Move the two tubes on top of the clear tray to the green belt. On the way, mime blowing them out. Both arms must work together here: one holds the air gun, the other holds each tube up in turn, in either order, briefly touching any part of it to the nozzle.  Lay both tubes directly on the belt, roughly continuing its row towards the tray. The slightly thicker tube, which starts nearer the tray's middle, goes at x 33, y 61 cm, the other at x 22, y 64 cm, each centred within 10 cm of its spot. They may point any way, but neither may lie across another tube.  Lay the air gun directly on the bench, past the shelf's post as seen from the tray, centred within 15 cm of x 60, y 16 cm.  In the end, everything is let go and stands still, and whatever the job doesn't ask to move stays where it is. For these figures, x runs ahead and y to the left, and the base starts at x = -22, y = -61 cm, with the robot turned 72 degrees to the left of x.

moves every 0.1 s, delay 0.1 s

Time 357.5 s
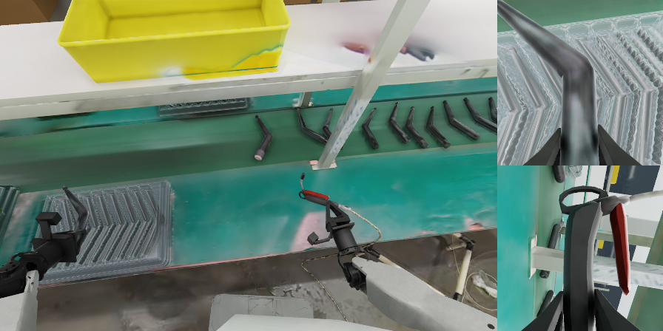C561 R561693324478509597486401506025e635624208 L374683298502574567600499497027e415627162 E504560

L561488526504506499490
L560488526503506500490
L560487526503506500490
L560487527504506499490
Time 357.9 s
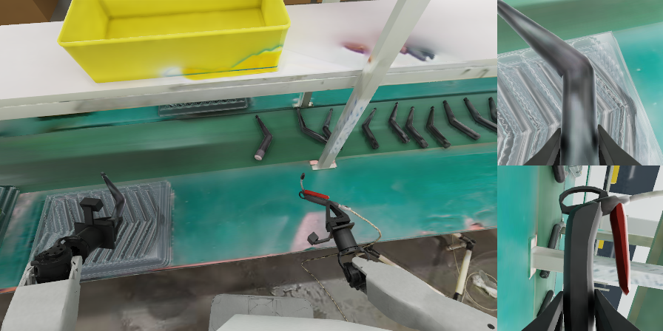C561 R561693324478509597486401506025e635624208 L400680307509572569599499488027e422632165 E504560

L560487527504506499490
L561488526503507499490
L560487527504507499490
R489500505 L559486527504506500490
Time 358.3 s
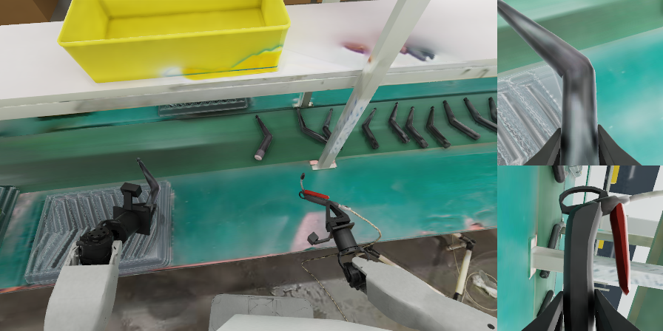C561 R561693324478509597486401506025e634624208 L425677317517570570598498479027e426637171 E504560

R478500510 L559487527504505500490
R464500516 L561486527504506499490e509513527
R455498518 L560486528504506499490e509513530
R452499518 L559487528503507499490
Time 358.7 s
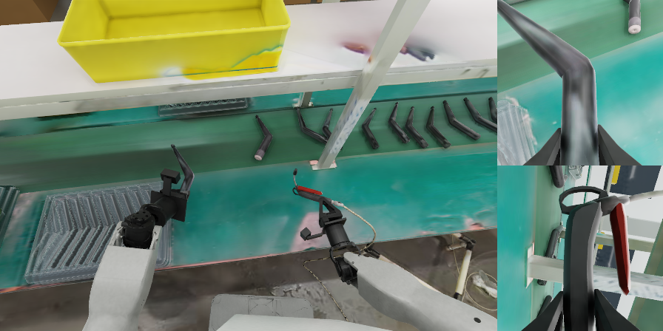C561 R552693329479510597485401507025e629629212 L454674328524567571595498469027e432642182 E504560

R454499518 L558487528503506500490
R458499518500501500490 L558488528504505500490
R460499518e468519511 L559488528504506499490
R467499514e473515506 L555489524503506498490
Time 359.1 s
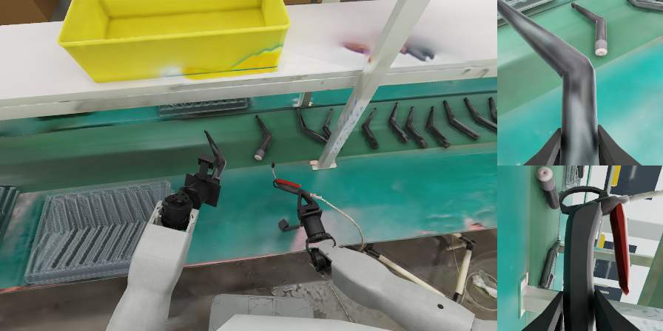C561 R538693334479510597485401507025e620635217 L474671337529565570593500462027e437646192 E504560

R475500508 L546489523503504499490
R487502502 L532492518502502500490
R496502501 L524493514502502500490
L516495509
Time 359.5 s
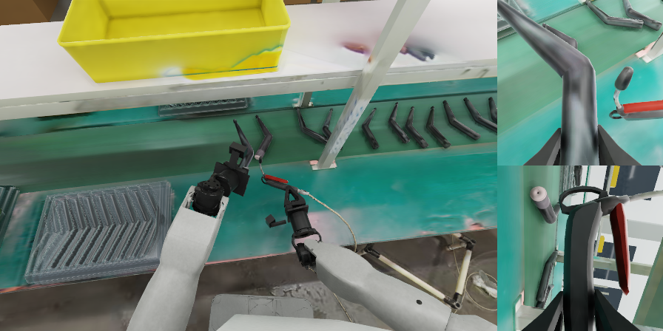C561 R529692337479509597486401507025e612639219 L492668344535562570590499456027e444649202 E504560

L510497507
Re497502494 L505498504
Re497502494 L501498503
L500499502
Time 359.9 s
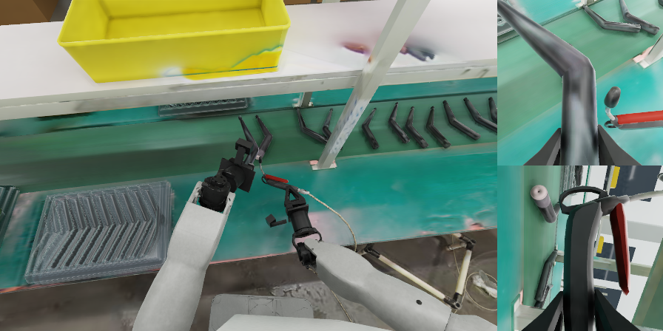C561 R530692338479509597485401506025e612639218 L495667346535562570590500456027e446650204 E504560

R497502497 L500499502
R497501498
R498500499
hold
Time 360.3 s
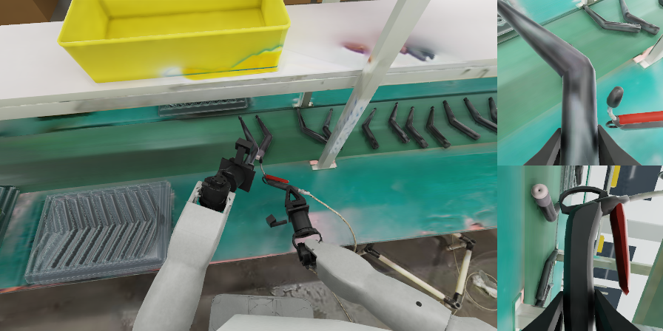C561 R530693337480510597485401507025e612639217 L495667346535562570590500456027e446650205 E504560

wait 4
L503500498
L505499497
L507500496
L507501495
L506501495
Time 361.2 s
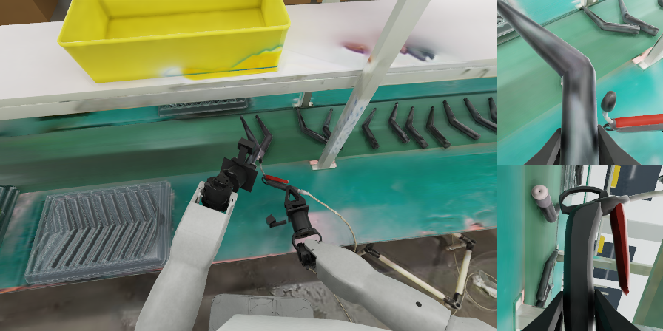C561 R530693337480510597485401507025e612639217 L497667346535562571590500456027e447650205 E504560

L506500496
L507500495
L507499495
L508500495
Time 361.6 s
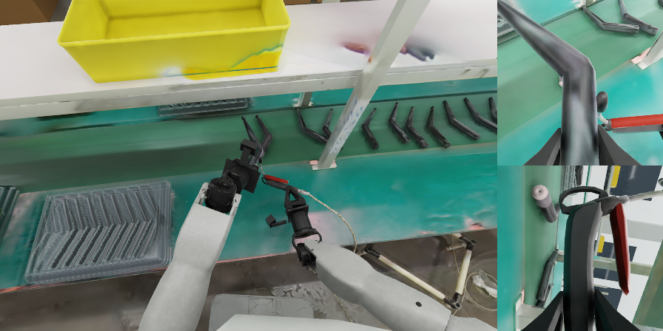C561 R530693337480510597485401507025e612639217 L498667345533562571590501457027e448650204 E504560

L510501494
L511501493
L512501492499503498490
L514500491499503498490
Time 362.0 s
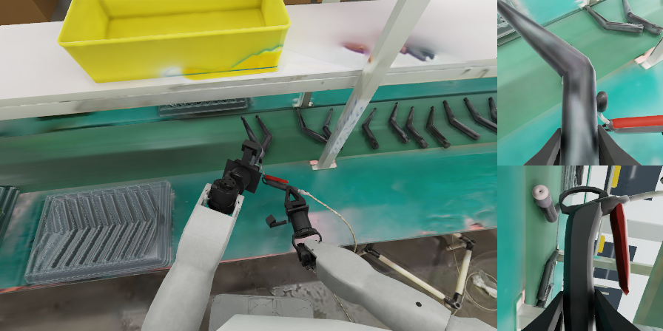C561 R530693337480510597485401507025e612639217 L498667345531562572591503458027e450650204 E504560

L500500500500500500490
hold
L502500499
L503501498
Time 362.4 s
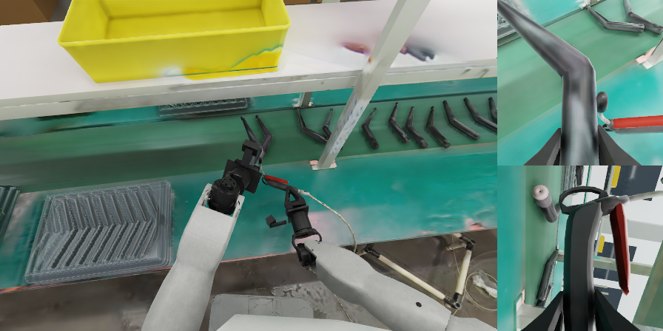C561 R530693337480510597485401507025e612639217 L498667345530562572591504459027e450650203 E504560

L503501498
L503509498
L504517498
L504522497
L504524495
R508500497498502504490 L504517500
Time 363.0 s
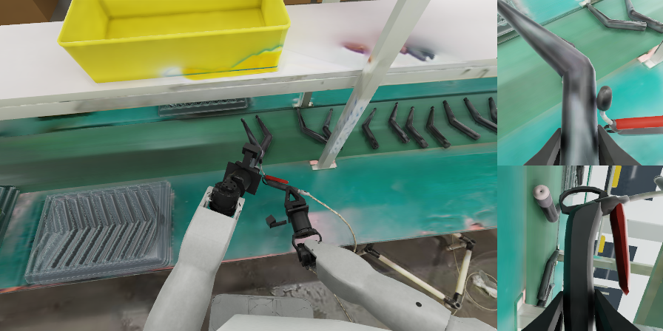C561 R530693337480510597485401507025e612639217 L498672346531562573591504459027e450650203 E504560

R517502492495505508490 L503509506
R532505485492509513490e505498467 L500507519
R544510478489512516490e508496458 L497506531
R552515470486514519490 L490516545499499501490
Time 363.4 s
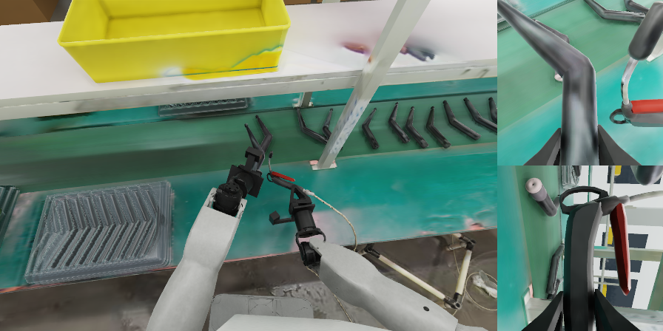C561 R536691336486513598501401514025e612639211 L501679348532563571590502457027e451650206 E504560

R551517467485513520490 L483525554497499502490
R550514473486513519490 L476531560496499503490
R550512478486513519490 L475531560495499502490
R549509484486513520490 L474534558495499502490
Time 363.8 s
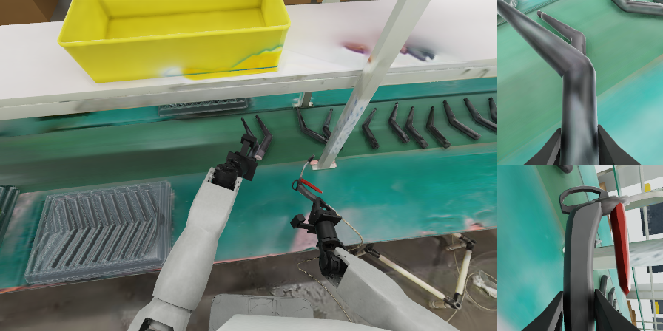C561 R558696326499534594538413532025e617635195 L495693369532569565590500457027e452649228 E504560

R548510485486513520490 L473536558495499503490
R547512487486513519490 L478539551496499503490
R546512489487513519490 L482539548497500502490
R545511493487513520490 L488534536498500501490
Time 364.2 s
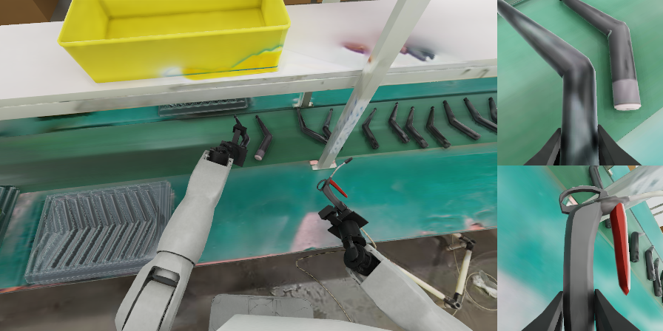C561 R576699324504552585567435536025e620632187 L485709387529574561590500457027e452645248 E504560

R545510496487513520490 L494527526
R545510499487513520490 L502519517
R545511500486514520490e496502499 L505516510
R545514500486514520490e495504503 L502512507
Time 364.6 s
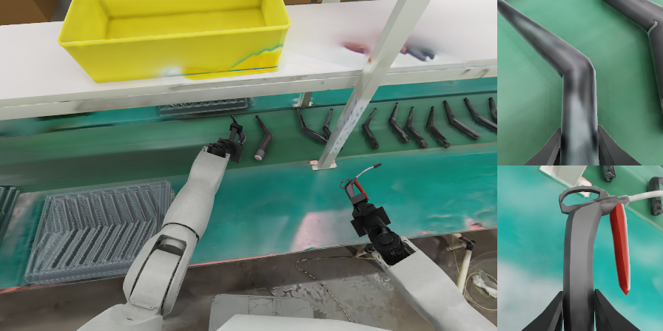C561 R592701325502566575586461532025e621631185 L484718394529574560590499457027e455640260 E504560

R542517499486514520490 L499509506
R537523499487512519490 L498503506
R537524502489511517490 L498499504
R526525503493508512490 L498498503
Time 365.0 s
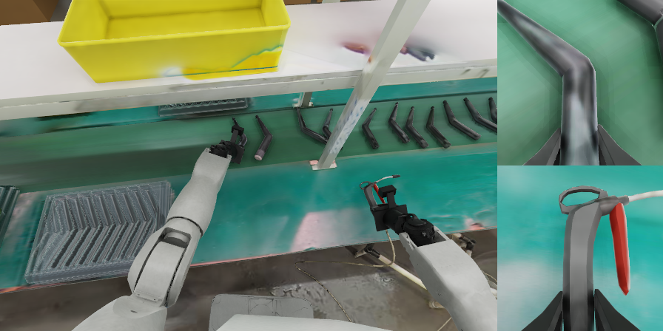C561 R608708325496579561598490519025e619633188 L485722395530574560590499457027e457639263 E504560

R517527501495505507490 L498499502
R504524500498502505490 L498499502
R500520499499501503490 L497498502
R498515498 L498498502
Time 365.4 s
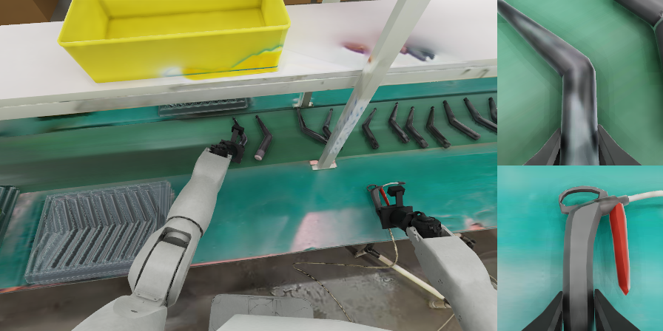C561 R615718327494582557599499512025e617635194 L485722395530574560590499457027e457639263 E504560

R498513498 L498499501
R499507499 L497500501
R500504498 L497500501
R499501498 L498500501
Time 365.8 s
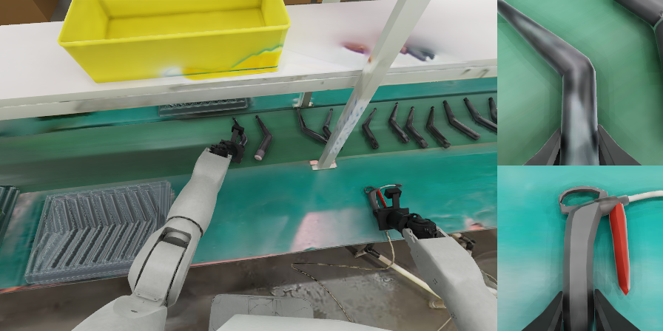C561 R615721326494582557599499512025e616636195 L485722395530574560590499457027e457639263 E504560

R499502498 L498500501
R499502498 L498499501
R499502498 L498499502
R499502498 L498499501
R499502498 L498499501
L498499501
L498500501
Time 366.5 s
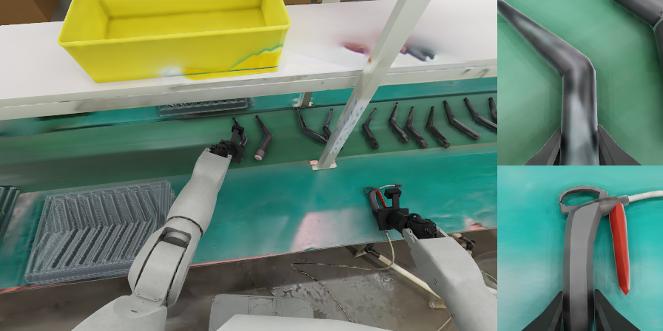C561 R615721326493582557599500512025e616636195 L485722395530574560590499457027e457639263 E504560

L498500501
L498500501
L498499501
L498499501
L498499501
L498500501
L498500501
L498500501
L498499501
L498499501
L498499501
hold
L498500501
L498500500
L498500501
R500500500500500500520 L498500501499499501529
R500500500500500500520 L498500501499499501529
R500500500500500500518 L499499501500500500525
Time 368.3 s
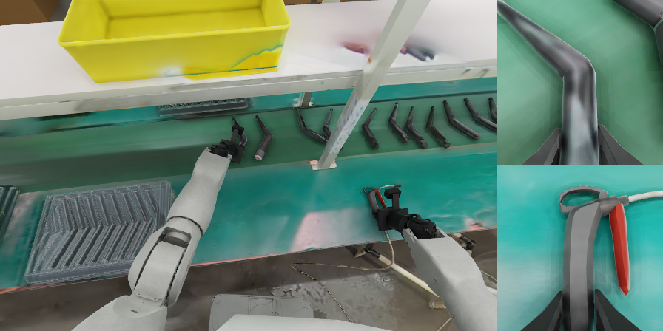C561 R615721326493582557599500513033e616636195 L485721395529574560590499457040e457639263 E504560

L499500500500500500506
L498501499
L498501499
L498501499
R501490494 L495492494
R502479489 L492482488
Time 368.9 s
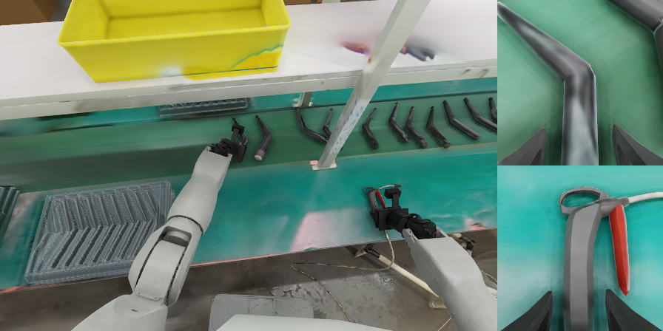C561 R613720327492582557599501513044e617635193 L486719396529574560590499457054e455640261 E504560

R504463480 L488468479
R508454472 L481463470
R506456472 L479464471
R503464476 L483469475
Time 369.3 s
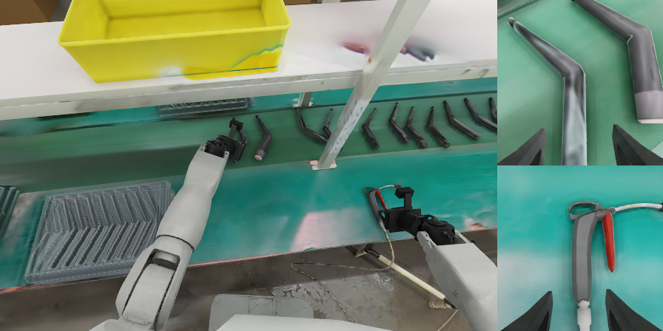C561 R615705320492581558599501513044e620631185 L483706389529574561590499457054e451644251 E504560

R502477482 L489479482
R503484487e512486488 L493485488
R503492493e511490494 L496493494
R505497497 L497499497
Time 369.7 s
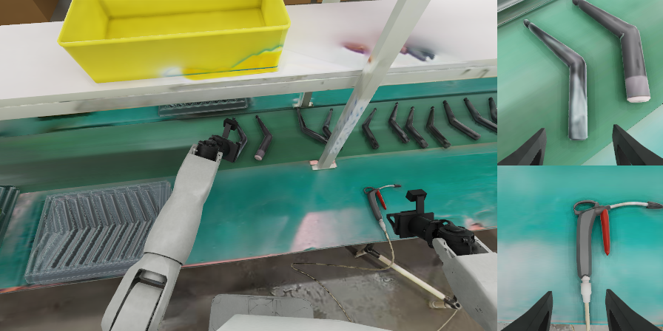C561 R615696314491581557599502513044e624626178 L480697383529574561590500457054e446646243 E504560

R503500500 L497502498
R502501500 L497503498
R502500500 L497502498
R502500499 L497502498
R502500499 L497502498
R502500500 L497503498
R502500500 L497503498
R502500500 L498501499
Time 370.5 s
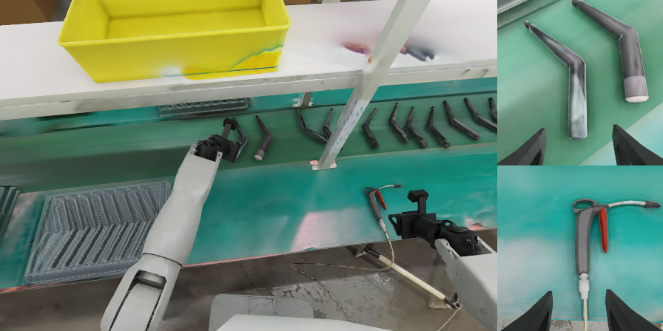C561 R615695314491582557599501513044e626625177 L480697383529574561590500457054e445646243 E504560

R502501499 L498501499
R502501500 L498501499
L498501499
L498501499
L499501499
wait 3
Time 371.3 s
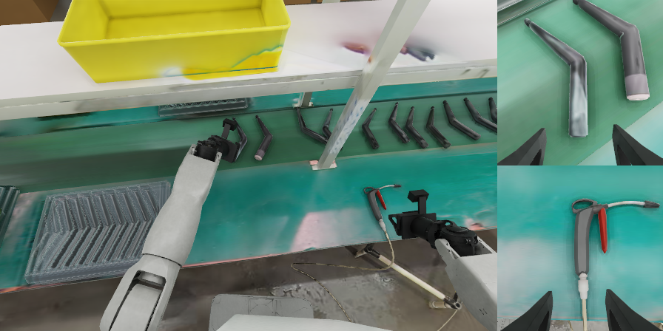C561 R615695314492582557599501513044e626625177 L480697382529574560590499457054e445646243 E504560

hold
hold
hold
hold
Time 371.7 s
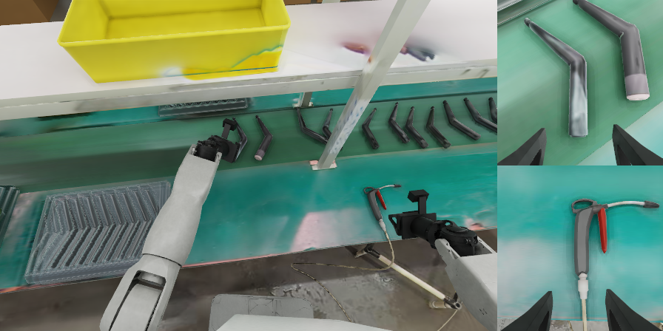C561 R615695314492582557599501513044e626625177 L480697382529574560590499457054e445646243 E504560

hold
hold
hold
hold
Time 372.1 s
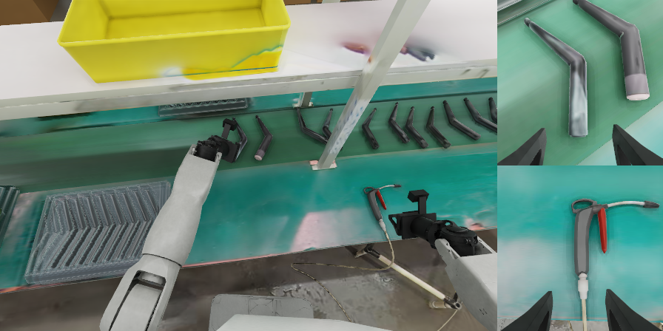C561 R615695314492582557599501513044e626625177 L480697382529574560590499457054e445646243 E504560

hold
hold
hold
hold
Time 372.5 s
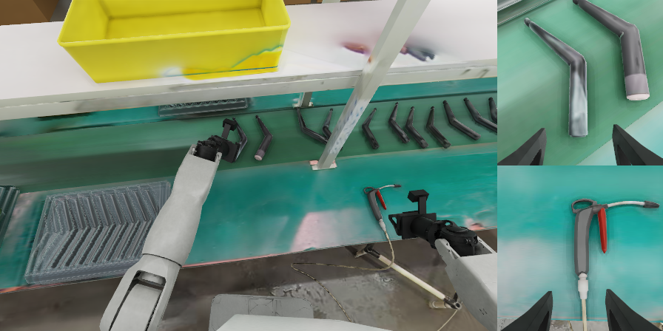C561 R615695314492582557599501513044e626625177 L480697382529574560590499457054e445646243 E504560

done
